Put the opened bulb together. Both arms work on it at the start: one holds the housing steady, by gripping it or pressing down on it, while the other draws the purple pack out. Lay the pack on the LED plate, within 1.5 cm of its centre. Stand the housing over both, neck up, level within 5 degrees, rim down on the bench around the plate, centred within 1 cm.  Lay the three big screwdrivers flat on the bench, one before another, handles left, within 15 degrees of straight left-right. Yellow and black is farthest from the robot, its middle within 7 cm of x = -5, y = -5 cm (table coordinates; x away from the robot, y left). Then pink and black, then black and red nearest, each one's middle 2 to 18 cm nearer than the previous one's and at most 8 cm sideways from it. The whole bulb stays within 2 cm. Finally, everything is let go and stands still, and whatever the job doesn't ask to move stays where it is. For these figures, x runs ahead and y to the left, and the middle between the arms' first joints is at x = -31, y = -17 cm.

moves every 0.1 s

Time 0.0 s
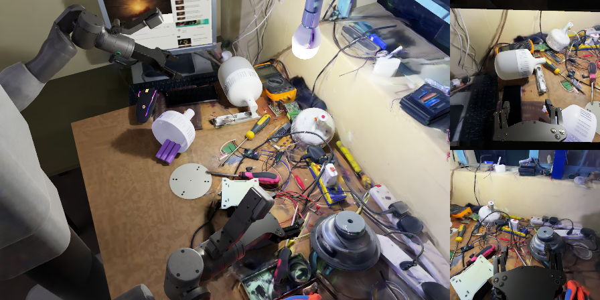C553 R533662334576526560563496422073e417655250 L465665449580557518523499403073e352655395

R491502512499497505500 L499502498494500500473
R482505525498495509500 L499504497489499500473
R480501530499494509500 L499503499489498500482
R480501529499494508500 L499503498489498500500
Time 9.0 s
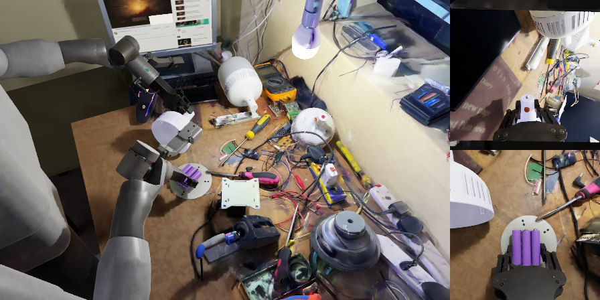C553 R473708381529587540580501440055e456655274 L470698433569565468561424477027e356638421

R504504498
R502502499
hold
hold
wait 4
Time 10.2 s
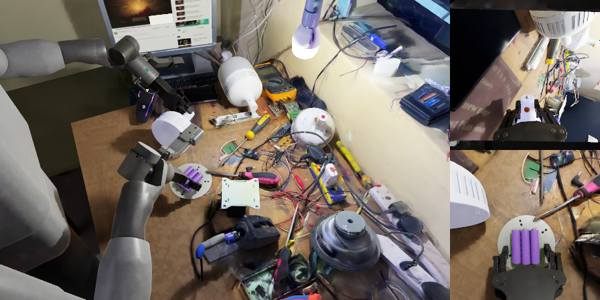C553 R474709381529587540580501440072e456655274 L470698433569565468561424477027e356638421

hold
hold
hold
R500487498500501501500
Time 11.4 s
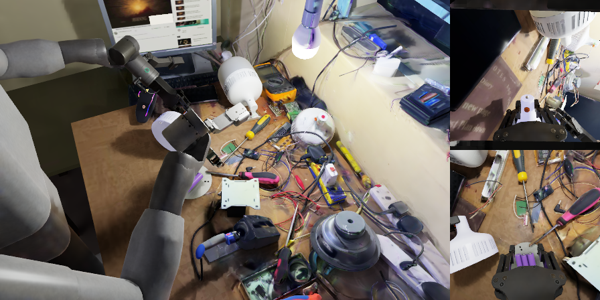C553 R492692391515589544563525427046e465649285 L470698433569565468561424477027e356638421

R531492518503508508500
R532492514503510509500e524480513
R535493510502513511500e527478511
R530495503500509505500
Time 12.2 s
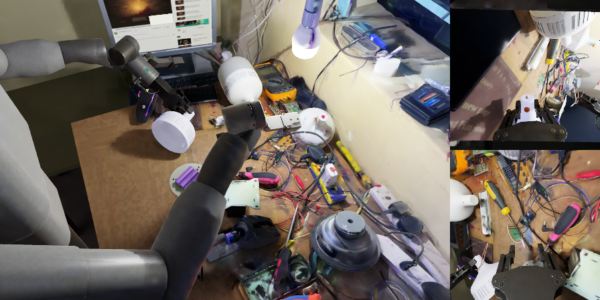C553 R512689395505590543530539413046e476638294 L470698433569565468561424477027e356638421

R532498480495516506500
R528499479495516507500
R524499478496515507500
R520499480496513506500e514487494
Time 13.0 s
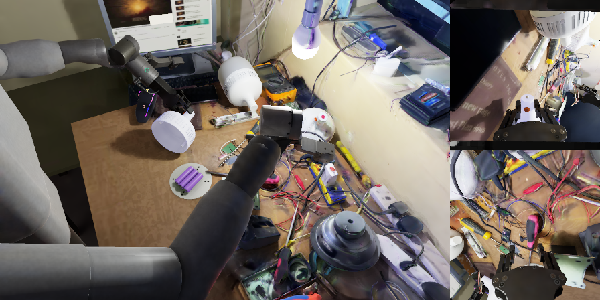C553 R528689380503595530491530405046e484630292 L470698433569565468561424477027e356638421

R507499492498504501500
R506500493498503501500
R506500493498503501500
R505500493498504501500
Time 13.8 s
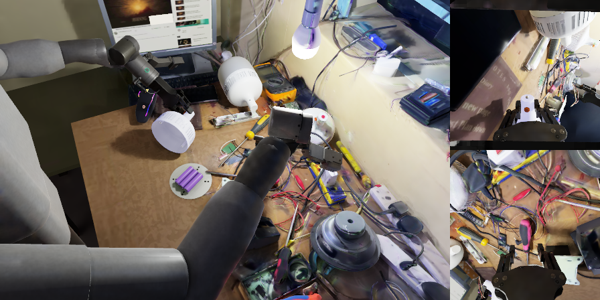C553 R531689376502596526484526405046e487627290 L470698433569565468561424477027e356638421

hold
hold
R500514504500501497500
R499527507500501496500
R495528505499500498500
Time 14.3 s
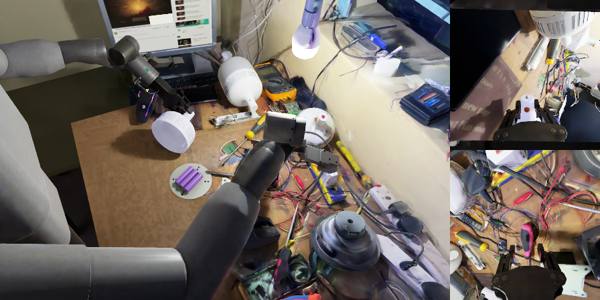C553 R532693377506596527484527405046e486628291 L470698433569565468561424477027e356638421

R497523504
R499520505500500499500
R498519504
R498516503
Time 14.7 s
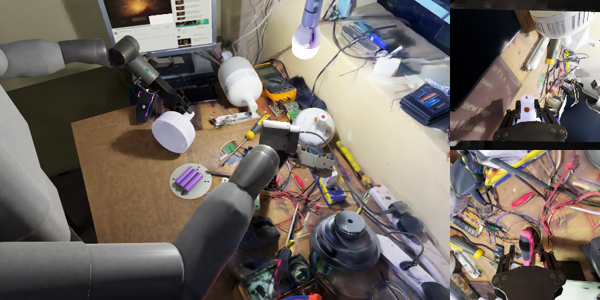C553 R532702379507596527484527405046e485629294 L470698433569565468561424477027e356638421

R498510502
R499507502
R500507503
R500508503
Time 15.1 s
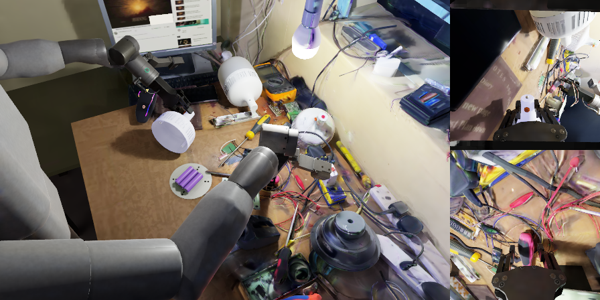C553 R532705380507596526484527405046e484629295 L470698433569565468561424477027e356638421

R500507503500500499500
R500507502
R499507502
R499506501500500500460
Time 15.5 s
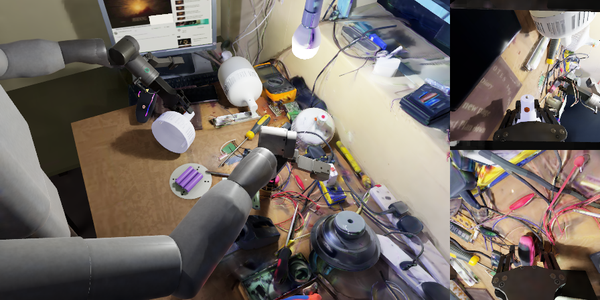C553 R532708381508596526484527405040e483629297 L470698433569565468561424477027e356638421

R499503501500500500460
R499501501500500500467
R499501501499500500467
R499501501499500500467
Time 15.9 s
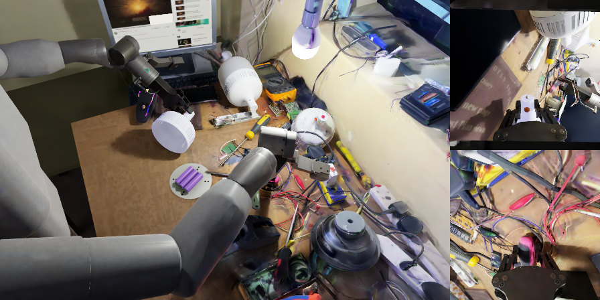C553 R532708381508596526484527405034e483629297 L470698433569565468561424477027e356638421

hold
hold
hold
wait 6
R499484500501499500490
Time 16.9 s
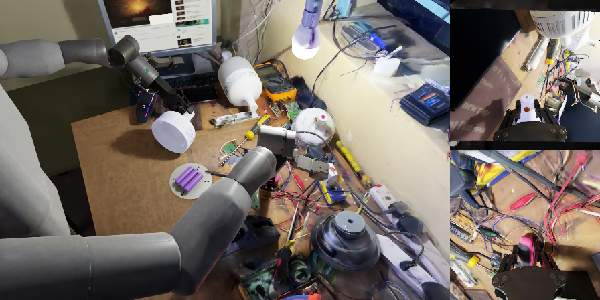C553 R531707381508596526484526405034e483629297 L470698433569565468561424477027e356638421

R499468500501498500490
R498453502502492498490
R496446504502487496490
R494454506503483495490
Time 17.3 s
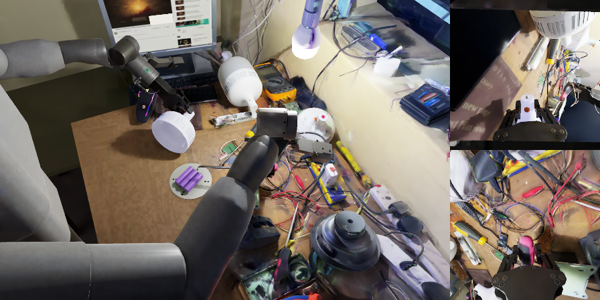C553 R529691381506596528498528404034e486628292 L470698433569565468561424477027e356638421

R493466506504481495490
R492478503503481495490
R492483503502481495490
R490487504503481495490
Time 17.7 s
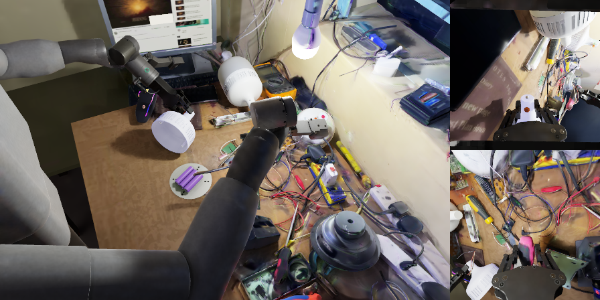C553 R524683383503594533527530409034e488626289 L470698433569565468561424477027e356638421

R490488504503481495490
R487491501502481495490
R484492501502481496490
R479493501502480496490e509489489
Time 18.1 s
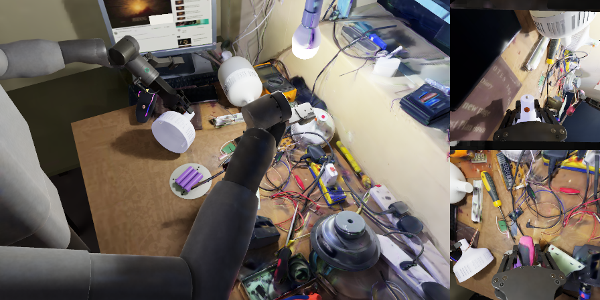C553 R519681384500593536550531419034e489625286 L470698433569565468561424477027e356638421

R475494500501480496490e510486488
R472495497500481496490
R467496497501482497490
R477498497501488498490
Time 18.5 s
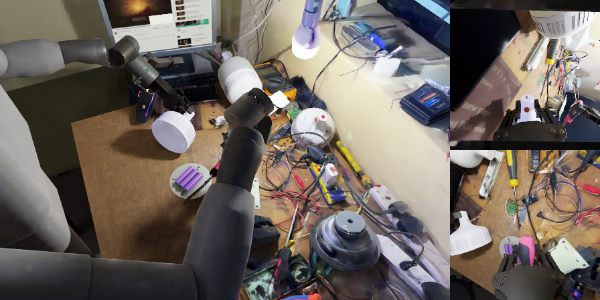C553 R507679384494593536571529436034e492622282 L470698433569565468561424477027e356638421

R476501496500490499490e508487492
R470501495500488499490e509484492
R466500494499486498490
R480499496500492499490
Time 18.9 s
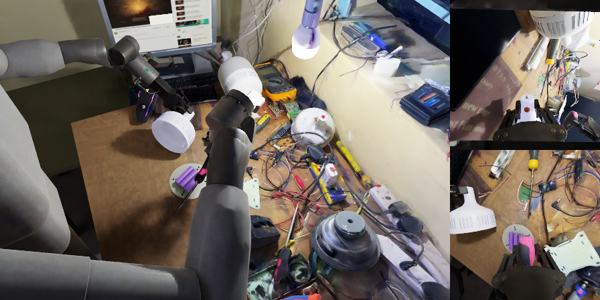C553 R493680382489593534582528450034e494619280 L470698433569565468561424477027e356638421

R479500496500492499490
R472502494499489499490e505490498
R463503494499487499490e506487501
R481500496499492498490
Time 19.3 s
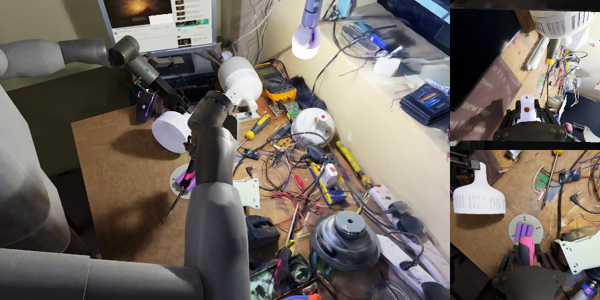C553 R482682380485594531588527461034e495616280 L470698433569565468561424477027e356638421

R480501496499491499490
R471502494498487499490
R467502494498487499490e504487508
R467503494498486498490e505483510
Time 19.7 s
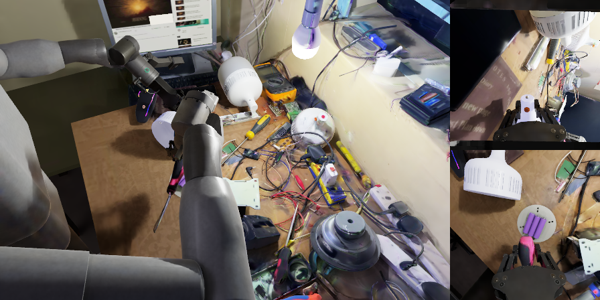C553 R472683378481595526593526473034e496615282 L470698433569565468561424477027e356638421

R469503493498484497490
R473502495498487498490
R473503495497487499490e502486516
R470504493496484498490e502482521
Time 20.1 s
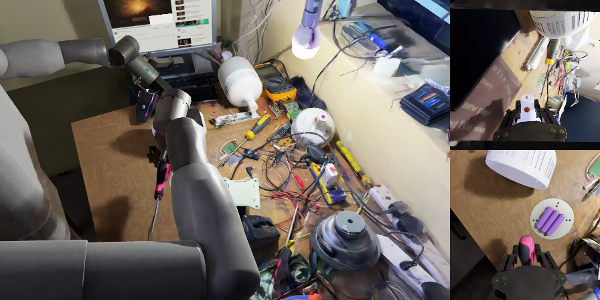C553 R460685375479596519597523491034e496611287 L470698433569565468561424477027e356638421

R479502494498487497490
R478503495498487498490
R471506493496484498490e496489523
R477504495497488499490e499483520
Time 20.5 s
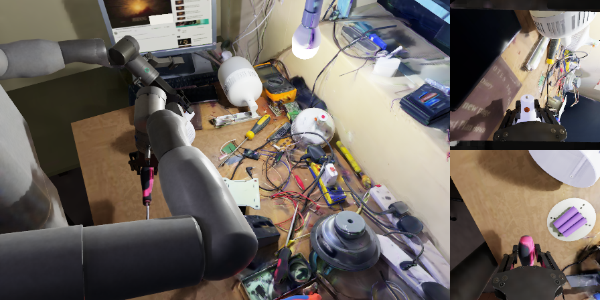C553 R448688372479597509597520512034e495607296 L470698433569565468561424477027e356638421

R483508495498489497490
R478513494497486497490
R475511494497488499490e493494521
R482516496498491499490e493496519
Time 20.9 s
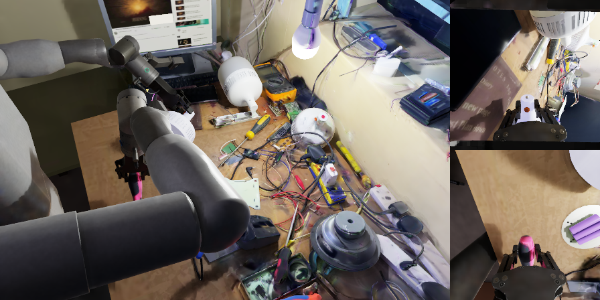C553 R440692370481598502594518527034e492605303 L470698433569565468561424477027e356638421

R488521497498491498490
R485522495497492499490
R486518496498494500490e492498515
R492510498499496500490e496487514
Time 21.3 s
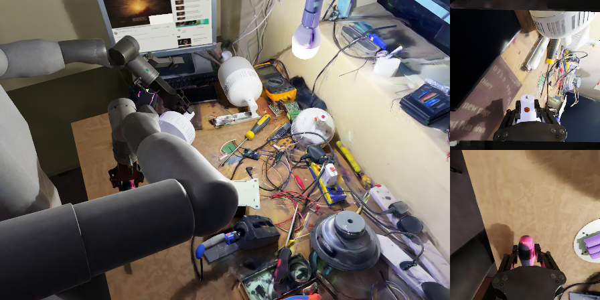C553 R434700368481598497591518536034e489606309 L470698433569565468561424477027e356638421

R501508499
R502510501
R499510500e497491509
R497508500e496486511
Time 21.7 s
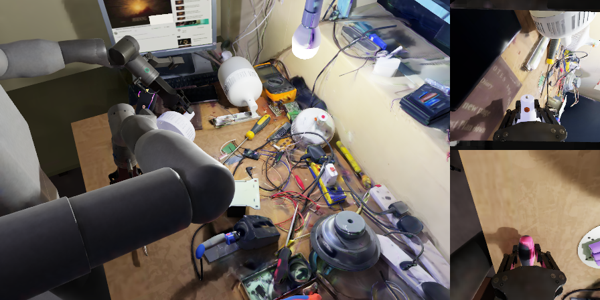C553 R434704368482598497591518537034e488604312 L470698433569565468561424477027e356638421

R503506500
R502507500500499499490
R500507500
R497506500e496495507
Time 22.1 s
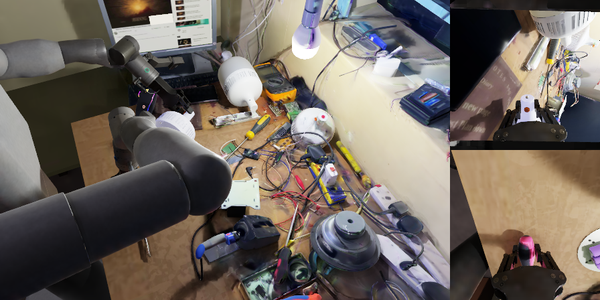C553 R434707368483598497591517538034e487603314 L470698433569565468561424477027e356638421

R498503500e497494506
R502500501
R502499501
hold
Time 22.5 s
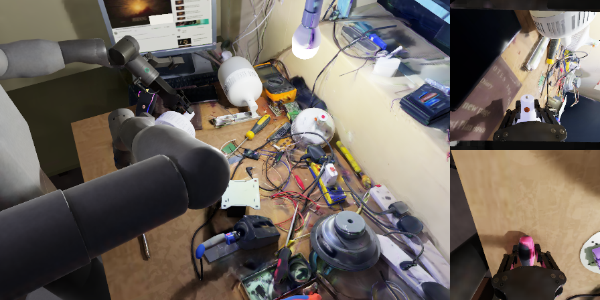C553 R434708368483598497591517538034e486601315 L470698433569565468561424477027e356638421

hold
R501499501500499500514
R500499501500499500508
R500500501500500500507
hold
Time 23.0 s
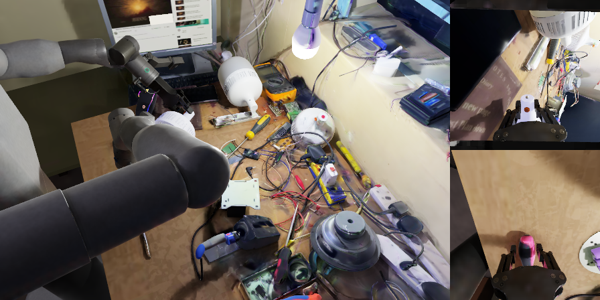C553 R434708368483598496591517539042e486601315 L470698433569565468561424477027e356638421

hold
hold
R503485499500499500500 L501490498501501499490
R506469498501497500500 L502479497502502498490
R517458497504490499500 L505472492504504493490
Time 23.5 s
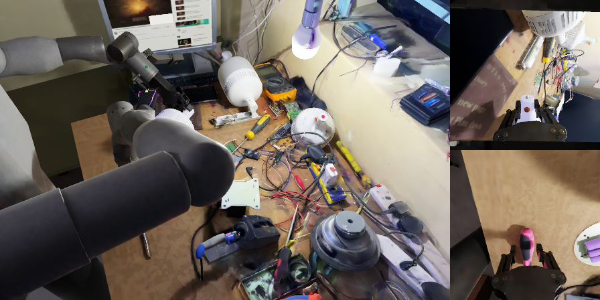C553 R435702367483598496590517540042e488597314 L471694432569565468560424475027e355637422

R525456492506485498500 L507471488506506490490
R529463490506483497500e511448483 L507477484507506490490
R529472489506482497500e505448485 L507481484507507489490
R522485491503489497500 L504490489504504493490
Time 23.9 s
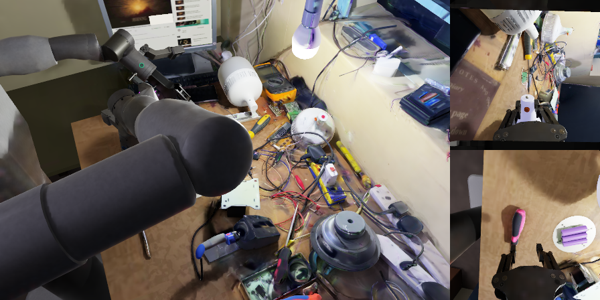C553 R446687364486599501577510563042e492578307 L474685427575557468545419462027e351637421

R521488490503490497500 L504491489503504493490
R524487489505484498500 L506489486506506490490
R531485486505481497500 L507488482507507489490
R532486486504482496500 L508489482506507489490e496499499
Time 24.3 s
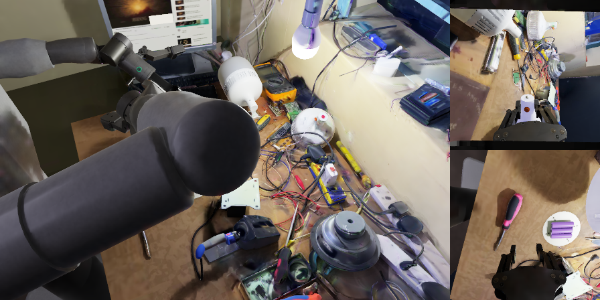C553 R455682360488599505560503580042e493568301 L476681422580550466530418451027e349637419

R531487486503482495500 L508489483506507488490e497499500
R532488487503481495500 L506492484507507489490
R532489487501481494500e500485482 L505492483507507489490
R533491487500482493500e502490482 L505492482507507489490
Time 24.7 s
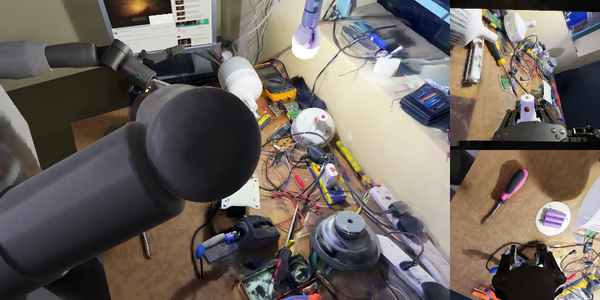C553 R466678356494600506538497592042e492560295 L478677417583541463514420441027e348637419

R530492489500482494500 L505493482507507489490
R531493489499482493500 L504493482507507489490
R532495490497483492500 L503494482506507489490
R532496490497483491500e502500491 L503494482507507489490
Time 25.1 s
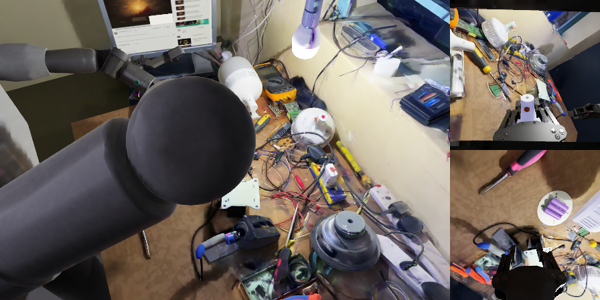C553 R480675351504600504508496600042e491555291 L480674410586531459493428432027e348637419

R531498490496483492500e506506489 L502495483507507489490
R526500490496483494500 L502494483507507489490
R527502489495482495500 L502495483507506489490
R529504486494482495500e507509489 L502495483506506489490
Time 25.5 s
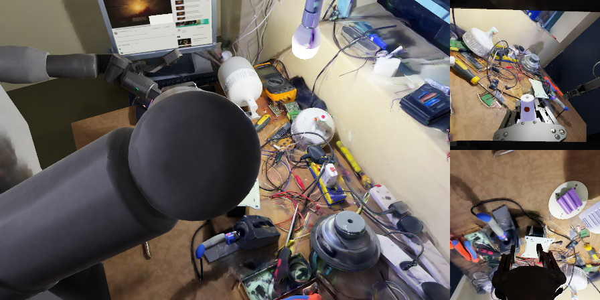C553 R492675347513599500480503598042e492556289 L481672404586522453475438425027e348638418

R529505486494483496500e510515486 L500495483506506489490
R523507486495483498500 L499496484507506489490
R524507486494482498500 L499496483507506488490
R525508484493482498500e508516488 L498498483507506488490e502508492
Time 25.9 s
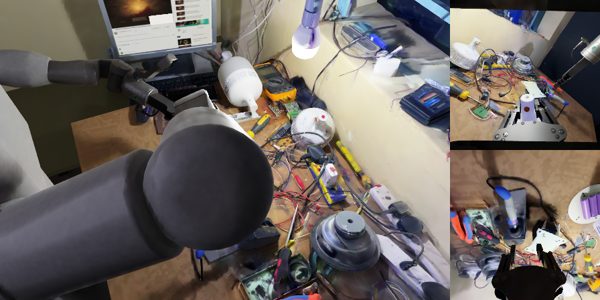C553 R503677342518598495455513588042e495559285 L480670397584513448459453422027e348639417

R526508484493483497500e511521485 L497498483506506489490
R522510485493484499500 L497498484506505489490
R522510485493483499500 L496499484507505488490
R524510484493482499500e507519487 L495500483507506488490
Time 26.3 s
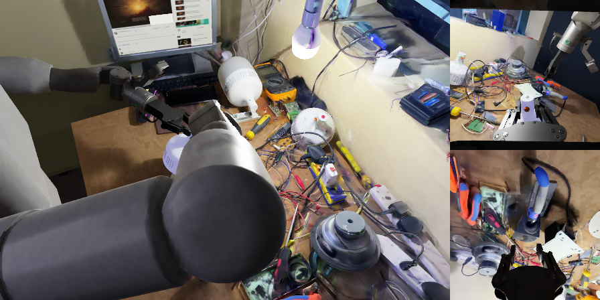C553 R513680336523597491434523571042e497565282 L479670391581505442446469422027e349642415

R523511482492482500500e509524484 L495500484506506489490
R521512484492484500500 L496500484506505489490
R519511486493485500500 L497501485506505489490
R516510486494487500500e504518489 L497502487505504491490
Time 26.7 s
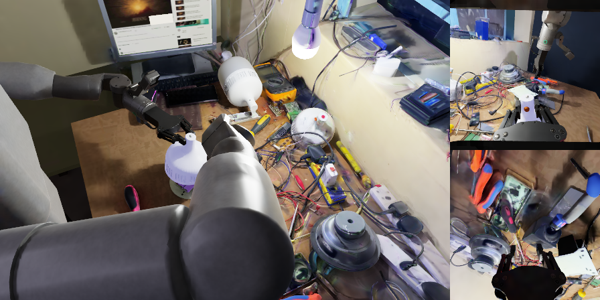C553 R522684330527595487419530550042e500571278 L477670385577499436437485424027e350644413

R514508487495489500500e505520486 L498501490505503492490
R505506494498495501500 L500499494502502495490
R504504496498496501500 L500502495501501497490
R506504495497495500500 L500504496502501497490
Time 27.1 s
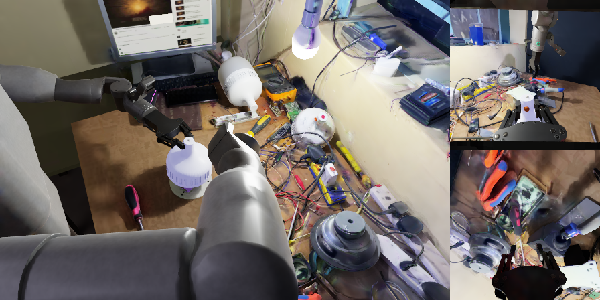C553 R525686327529595485414532540042e501576275 L476671382575497434434493425027e351645412

R507504494497495500500 L499506495502502497490
R505504494498495500500e501508495 L500505496501502497490
R505504495498496500500e501507495 L501503496501501497490
R503504496498497501500 L501503496501501497490
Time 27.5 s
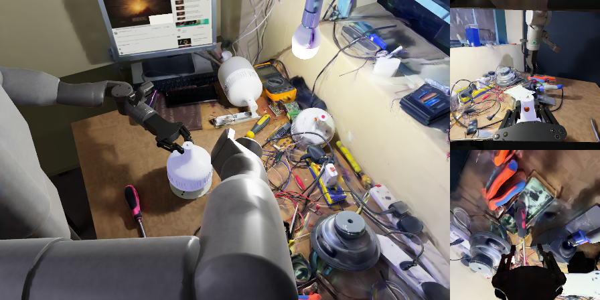C553 R528687325530594484412534533042e501578274 L475674381574496432432497426027e352646411

R504503496498496500500 L500503496501501497490
R504503497499497500500 L501503497
R501503497 L501500498
R500501498 L501498498
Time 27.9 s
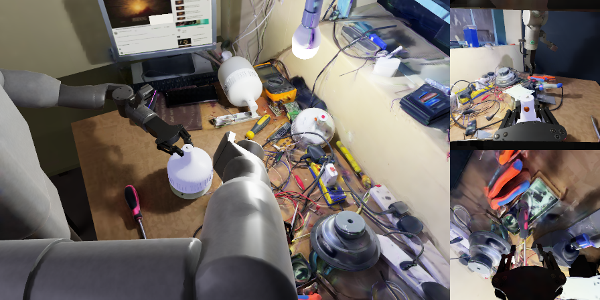C553 R529688325530594484411534530042e501578273 L475675380573495432432499427027e353647410

L501498499
L501498499
L501498499
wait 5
R501511489496501500500 L499505500
R502522478493503501500 L498511500
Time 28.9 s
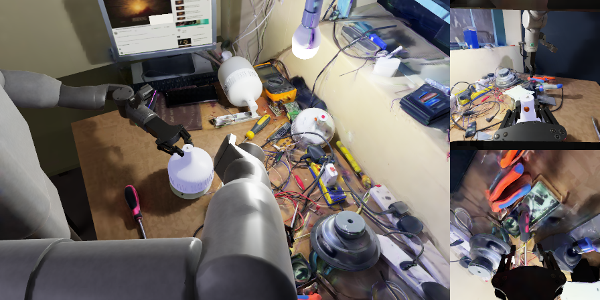C553 R530691322530593480411535530042e501580274 L475675380573494432432500427027e354647410

R501524477493503501500 L497513501
R502522482496502501500 L498511501
R503521486497502501500 L499509501
R503520488497502500500 L499509501
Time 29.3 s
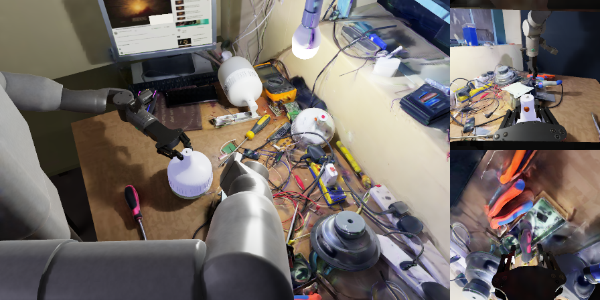C553 R531699314528592473412536531042e501585275 L475679380573494432432499427027e354648409

R503516491 L499507501
R501510495e500510497 L499505501
R501508497e500510497 L499504500
R502508499 L500505500
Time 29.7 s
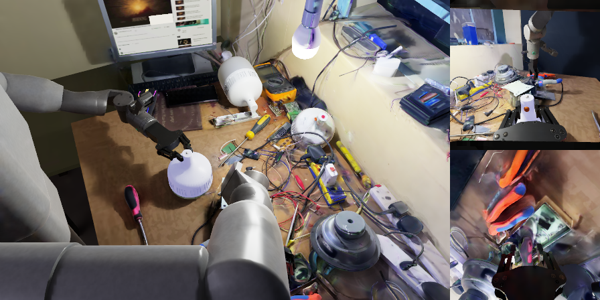C553 R532703312529592472412537530042e502588275 L474681380573494432432499427027e355649409

R502508498500501501500 L500505500
R502507499 L500504501
R502506499 L499504501
R501506499 L499504501
